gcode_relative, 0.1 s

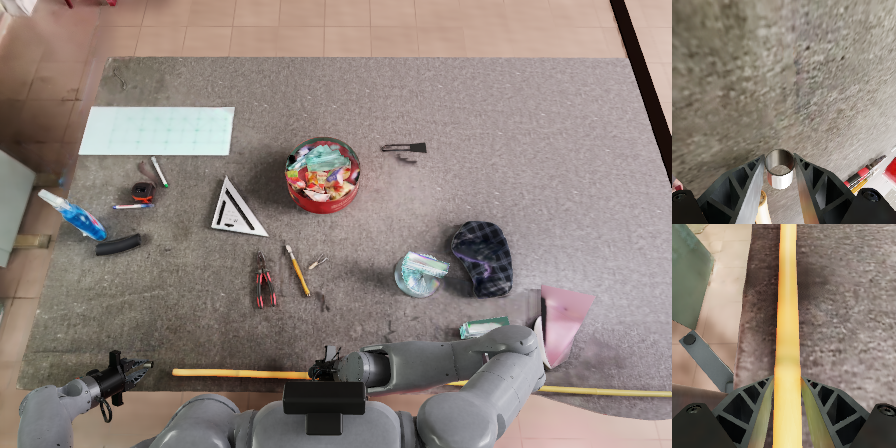R 125 54 25, 1 58 -82, 100 -2 0, 17. L 148 500 42, 42 -47 -78, 87 -2 49, 21. Camera 62 -18 1253, 38 1 -92, 1 -100 -1

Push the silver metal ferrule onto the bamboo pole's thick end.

T1 G91 G1 X0.0 Y0.0 Z0.0 A0.0 B0.0 C0.0 S0.0
T2 G91 G1 X-0.3 Y-8.2 Z-3.5 A-0.8 B0.0 C0.6 S0.0
